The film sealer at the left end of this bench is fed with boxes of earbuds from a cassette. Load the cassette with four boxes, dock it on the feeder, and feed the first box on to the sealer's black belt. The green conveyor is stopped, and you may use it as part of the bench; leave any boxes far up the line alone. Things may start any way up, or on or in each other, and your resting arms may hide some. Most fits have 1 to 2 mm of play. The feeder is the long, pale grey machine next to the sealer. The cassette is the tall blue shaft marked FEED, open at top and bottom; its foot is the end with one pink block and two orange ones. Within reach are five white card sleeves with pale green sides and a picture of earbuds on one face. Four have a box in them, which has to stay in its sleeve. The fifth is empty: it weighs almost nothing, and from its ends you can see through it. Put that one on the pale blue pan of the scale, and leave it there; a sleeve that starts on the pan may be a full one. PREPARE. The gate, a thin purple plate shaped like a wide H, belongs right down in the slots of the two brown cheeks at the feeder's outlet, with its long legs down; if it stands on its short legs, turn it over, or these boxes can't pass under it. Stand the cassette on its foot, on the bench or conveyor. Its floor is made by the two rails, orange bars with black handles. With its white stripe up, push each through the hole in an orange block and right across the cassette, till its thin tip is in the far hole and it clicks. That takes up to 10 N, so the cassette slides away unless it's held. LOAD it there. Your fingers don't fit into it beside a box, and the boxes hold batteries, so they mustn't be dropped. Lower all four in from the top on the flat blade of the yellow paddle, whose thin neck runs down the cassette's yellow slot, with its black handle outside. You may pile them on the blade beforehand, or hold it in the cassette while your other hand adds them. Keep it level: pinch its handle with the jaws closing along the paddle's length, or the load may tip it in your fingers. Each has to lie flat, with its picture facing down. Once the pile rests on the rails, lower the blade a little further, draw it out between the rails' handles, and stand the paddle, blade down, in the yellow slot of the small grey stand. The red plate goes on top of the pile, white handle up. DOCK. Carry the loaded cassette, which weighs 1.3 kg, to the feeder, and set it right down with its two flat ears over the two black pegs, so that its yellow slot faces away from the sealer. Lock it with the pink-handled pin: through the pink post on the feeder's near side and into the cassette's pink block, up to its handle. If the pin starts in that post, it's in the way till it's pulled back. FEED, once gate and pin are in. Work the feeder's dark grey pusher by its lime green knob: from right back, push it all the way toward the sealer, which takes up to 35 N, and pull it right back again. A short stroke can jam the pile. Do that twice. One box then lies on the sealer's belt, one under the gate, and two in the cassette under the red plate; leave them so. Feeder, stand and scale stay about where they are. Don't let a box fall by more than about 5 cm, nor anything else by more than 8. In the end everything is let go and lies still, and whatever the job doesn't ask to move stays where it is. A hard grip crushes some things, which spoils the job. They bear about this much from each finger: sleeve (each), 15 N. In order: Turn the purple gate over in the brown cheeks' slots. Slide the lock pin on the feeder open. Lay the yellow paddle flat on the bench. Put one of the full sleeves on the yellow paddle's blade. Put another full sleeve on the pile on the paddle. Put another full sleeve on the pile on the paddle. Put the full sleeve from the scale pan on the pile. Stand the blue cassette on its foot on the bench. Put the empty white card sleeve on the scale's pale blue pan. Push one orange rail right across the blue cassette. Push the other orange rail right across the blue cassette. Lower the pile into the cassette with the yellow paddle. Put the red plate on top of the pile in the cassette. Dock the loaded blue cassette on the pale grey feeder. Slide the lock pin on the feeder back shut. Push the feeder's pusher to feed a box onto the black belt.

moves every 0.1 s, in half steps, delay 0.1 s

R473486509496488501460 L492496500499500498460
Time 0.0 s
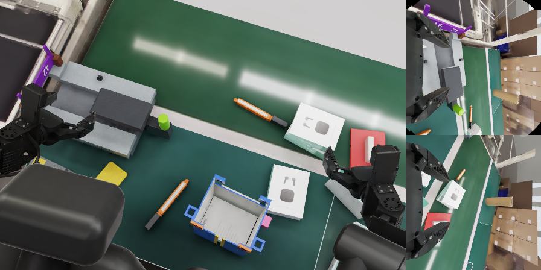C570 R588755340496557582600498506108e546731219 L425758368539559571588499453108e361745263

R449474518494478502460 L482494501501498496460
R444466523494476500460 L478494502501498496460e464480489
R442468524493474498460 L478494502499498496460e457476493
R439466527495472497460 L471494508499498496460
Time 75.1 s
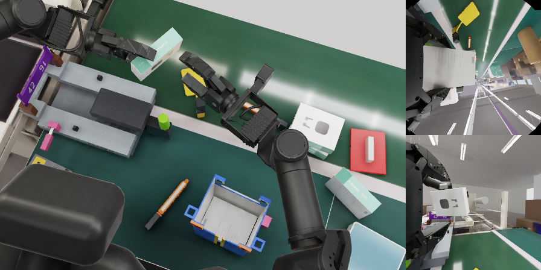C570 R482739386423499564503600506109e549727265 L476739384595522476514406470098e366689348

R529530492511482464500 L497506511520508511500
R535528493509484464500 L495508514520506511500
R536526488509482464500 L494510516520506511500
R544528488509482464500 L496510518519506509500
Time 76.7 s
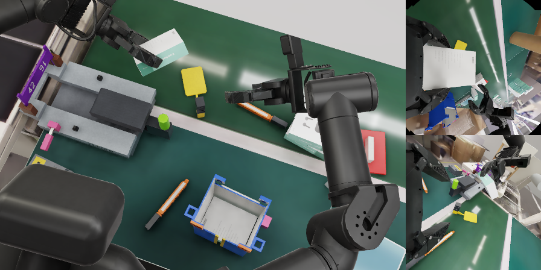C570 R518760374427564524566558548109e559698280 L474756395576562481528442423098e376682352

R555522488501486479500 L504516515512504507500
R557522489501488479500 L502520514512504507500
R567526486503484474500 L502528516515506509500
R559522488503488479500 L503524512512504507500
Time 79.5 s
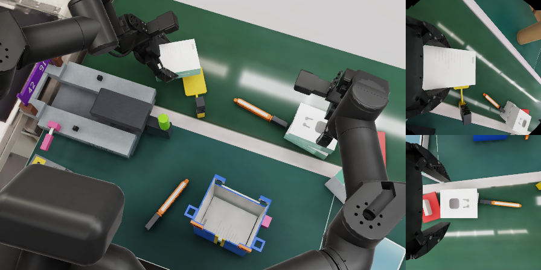C570 R580781360497600500541501591109e562692278 L481791411551585509519499402098e399692352

R519504493498496494500 L502508506502502501500
R511502495 L499504504
R507502496
R508502498 L499498502
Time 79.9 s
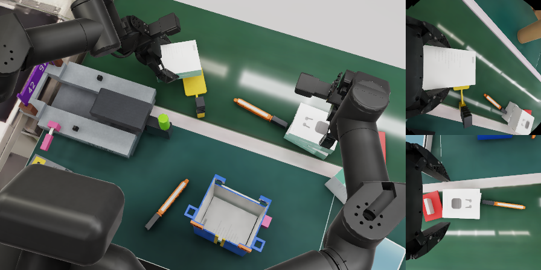C570 R582782359499600499538501592109e562692277 L481793412551586509518500402098e401693351

R508502498 L499498502
R507502496 L497498503
R503502497 L497498505
R503500497 L499498504
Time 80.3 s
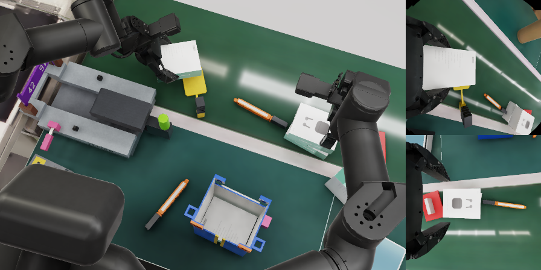C570 R583782359499600500538501592109e562692277 L481793411551586509518500402098e401693351

hold
hold
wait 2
L520514482
L537528467498500501500
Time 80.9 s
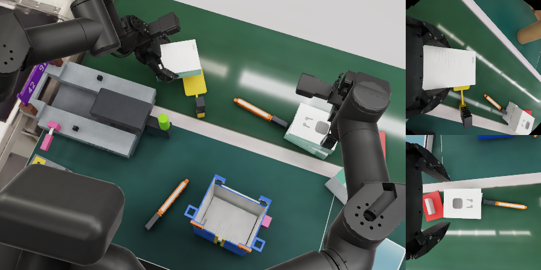C570 R583782359500600499538501592109e563692277 L481793412550586510519501402098e401694351

L542534456
L522522473
L512518484
L515520486
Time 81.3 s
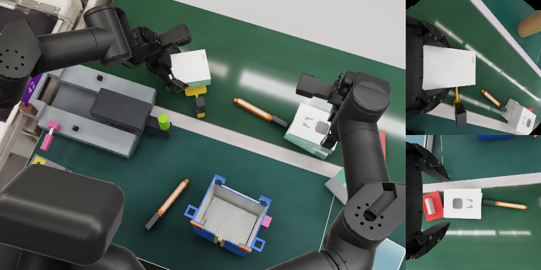C570 R583782359500600499538501592109e563692277 L488797407551586509518500402098e405696350

L520524480
L514520484497498503500
L510514489
L508512490
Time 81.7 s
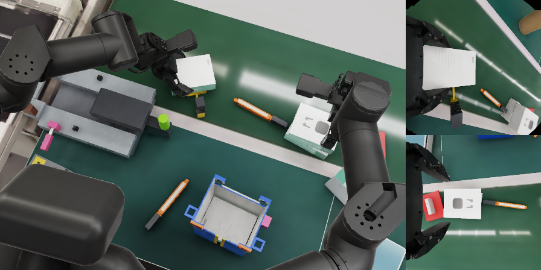C570 R583782359500600499538501592109e563692277 L492800404550586509518499402098e409698349

L506512490
L504512491
L501512498501500502500
L499512504
